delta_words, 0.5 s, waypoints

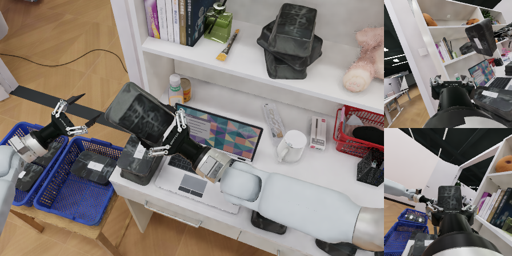R -119 632 466, -79 -8 61, 57 -45 68, 100. L -315 736 596, 75 -12 65, 63 39 -67, 81. Camera 1003, 0 82 57, 100 0 0

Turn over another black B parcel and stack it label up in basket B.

R left 3 up 2 tipaway 0 close 41 L left 1 up 1 tipaway 0 open 1
